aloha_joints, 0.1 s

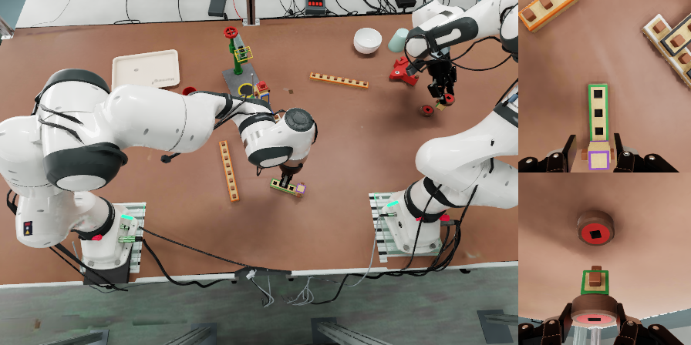R joints -32 23 24 -120 -42 100 -23, 400 -735 119, -55 -46 -70, 64 -77 1, 51. L joints -84 27 5 -108 -5 135 -143, 110 -98 107, 0 0 -100, 92 -39 0, 44. Camera -257 11 1030, 39 -1 -92, -5 -100 -1
[-1.459, 0.470, 0.088, -1.884, -0.086, 2.357, -2.489, 0.50, -0.561, 0.403, 0.413, -2.089, -0.729, 1.740, -0.410, 0.57]

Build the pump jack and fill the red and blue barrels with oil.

[-1.459, 0.470, 0.088, -1.884, -0.086, 2.357, -2.489, 0.49, -0.547, 0.400, 0.428, -2.116, -0.767, 1.779, -0.428, 0.11]
